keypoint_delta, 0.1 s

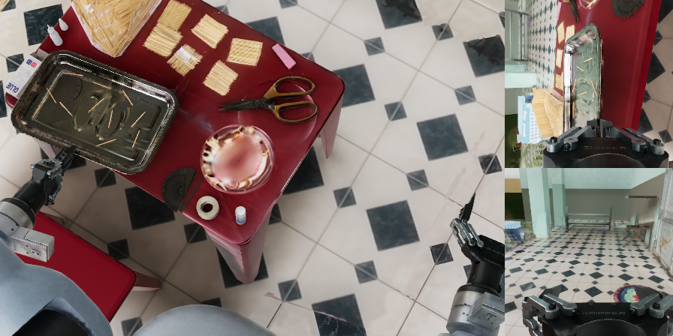R 432 1052 235, 40 24 88, 91 -2 -41, 103. L -340 1135 359, 32 52 79, -20 85 -48, 7. Camera 1210, 0 96 27, 100 0 0

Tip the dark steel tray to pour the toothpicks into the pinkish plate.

L507494493510493500509505492
